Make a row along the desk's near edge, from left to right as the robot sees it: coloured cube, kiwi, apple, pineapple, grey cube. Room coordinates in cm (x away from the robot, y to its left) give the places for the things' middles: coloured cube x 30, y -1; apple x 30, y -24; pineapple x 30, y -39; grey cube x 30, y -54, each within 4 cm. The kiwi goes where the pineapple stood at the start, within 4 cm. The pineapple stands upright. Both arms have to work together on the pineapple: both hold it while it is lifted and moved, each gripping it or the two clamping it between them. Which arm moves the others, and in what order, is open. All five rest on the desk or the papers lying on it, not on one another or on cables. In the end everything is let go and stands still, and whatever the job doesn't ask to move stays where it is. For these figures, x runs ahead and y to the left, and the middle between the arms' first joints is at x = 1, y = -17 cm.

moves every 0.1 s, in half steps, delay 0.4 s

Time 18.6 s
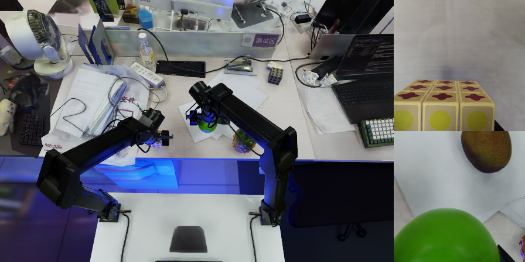C563 R514700358500597523600499503078 L458715350501593536600500497057

R498560508 L497512502
R498546508 L497506502
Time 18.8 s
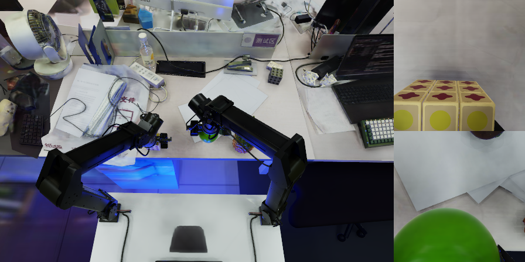C563 R515703352501597523600499501078 L458719350501593536600500497057

R500536507 L497508502
R501520506 L495508503
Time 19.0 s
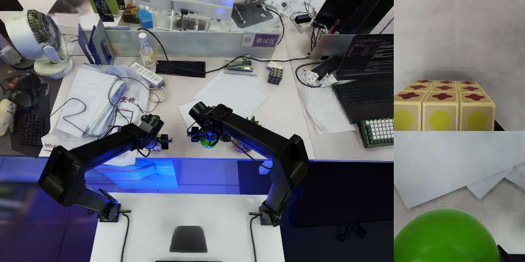C563 R516712350501597523600499500078 L458722351502593536600499497057

R503510505 L494506501
R505504504 L496502500
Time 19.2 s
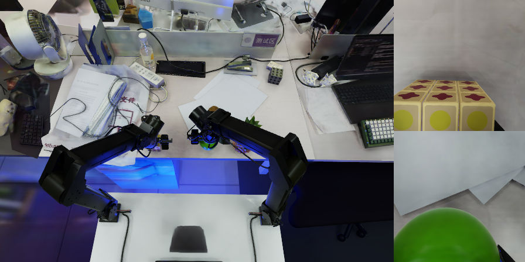C563 R516715350500597524600500500078 L458721351502593537600499497057

R506506501 L496502500
R504504502 L497502499
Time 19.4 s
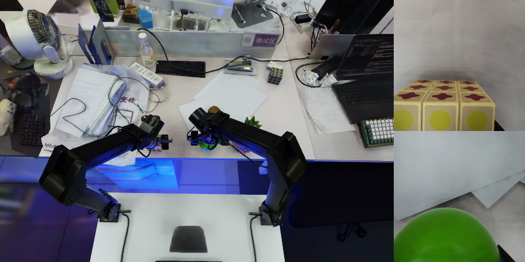C563 R515718350500597524600500500078 L458722351502593537600499497057

R503502501 L497502499
hold
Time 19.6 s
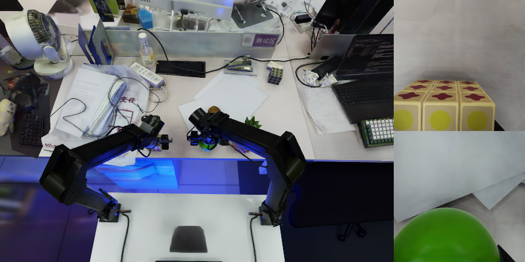C563 R515718351500597525600500500078 L458722351501593537600499498057

hold
hold
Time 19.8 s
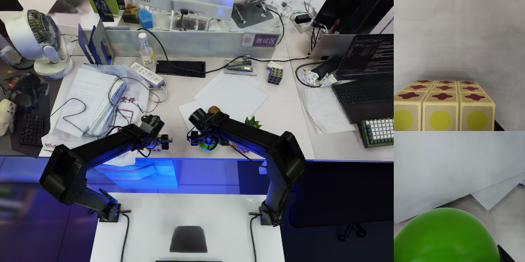C563 R515719351501597525600499500078 L458722351501593537600500498057

hold
hold
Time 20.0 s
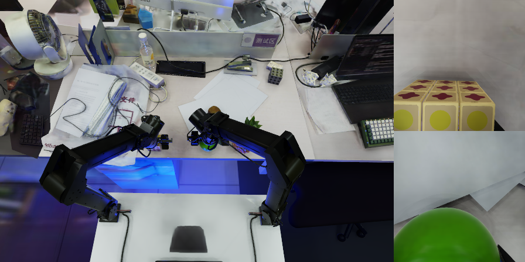C563 R516719351501597525600499500078 L458722351501593537600500498057

R500500500500500500514 L497502499501500502532
R500500500500500500512 L497502499501500502532
R500500500500500500509 L502500499500500500526
L507498500500500496507
L507498500
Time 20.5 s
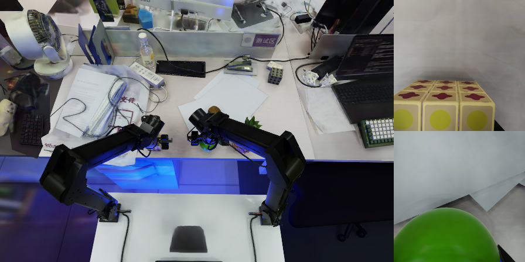C563 R516719351501597525600499500078 L458722351500593537600500498059

L506498499
L504498500
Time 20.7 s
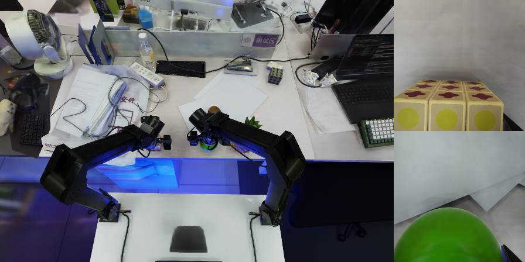C563 R516719351501597525600499500088 L457723351498593537600502499087

R499482498 L502482499
R500464496 L502468496
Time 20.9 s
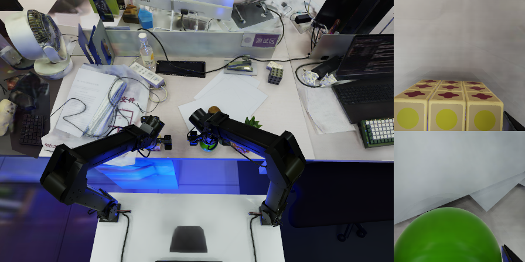C563 R516719351501597525600499500088 L457723351499593537600502499087

R502424496 L505438492
R507394496502502499500 L506418487
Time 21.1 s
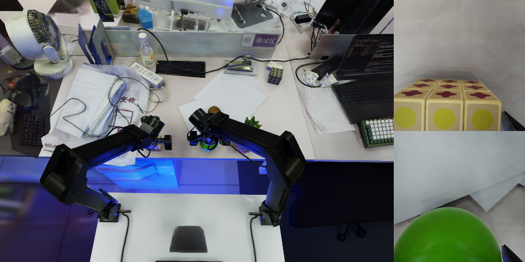C563 R516719351501597525600499500088 L457723351499593537600501499087

R524374516511510498500 L534420505500518500500
R541372536517518494500 L560436524504536500500
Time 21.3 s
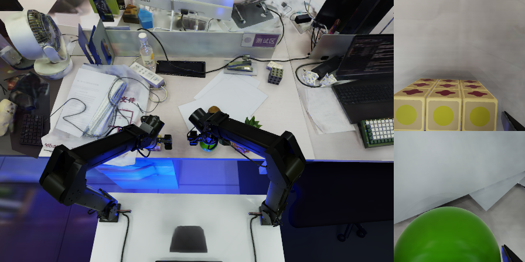C563 R516716351501597525600499500088 L458720351500593538600500499087

R552372550521522492500 L590458543506554499500
R554372554521524492500 L606468554508562498500
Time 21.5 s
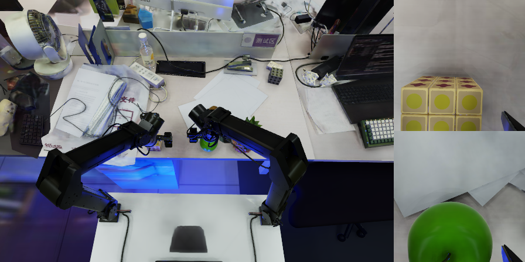C563 R515709351501597526600499499088 L459714351501592538600499499087

R554376554521524492500 L617488560511566495500
R555384555520522490500 L621502564513568494500
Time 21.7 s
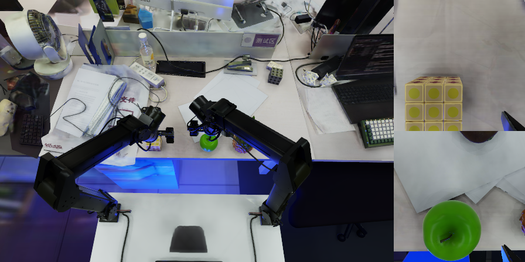C563 R518693355502595532600500495088 L465704354506592540599498490087

R574424567524516490500 L622512566513568494500
R594462576530510488500 L622510566514568492500
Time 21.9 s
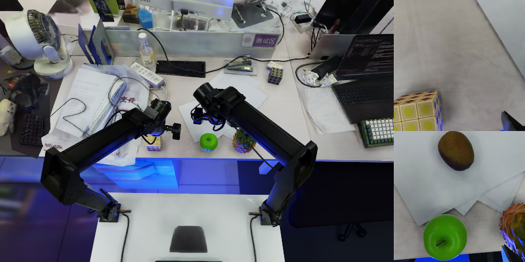C563 R521683360505592538599499489088 L472702358512591540597497476087

R604506589530504491500 L616508558514564492500
R600526598526500496500 L608508553512562493500
